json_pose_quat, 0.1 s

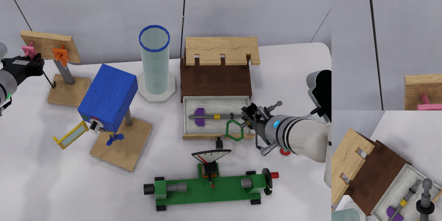R 393 -171 207, 48 11 -87, -70 -54 -46, 16. L 600 300 196, 78 -19 -60, -24 -97 0, 14. Camera 133 33 914, 39 -4 -92, -9 -100 0
{"right": {"position": [0.393, -0.171, 0.207], "rotation": [0.167, -0.857, 0.448, -0.194], "gripper": 0.016}, "left": {"position": [0.600, 0.300, 0.196], "rotation": [0.053, 0.888, -0.107, 0.445], "gripper": 0.014}}

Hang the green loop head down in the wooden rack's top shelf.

{"right": {"position": [0.418, -0.182, 0.192], "rotation": [0.164, -0.869, 0.410, -0.224], "gripper": 0.000}, "left": {"gripper": 0.000}}
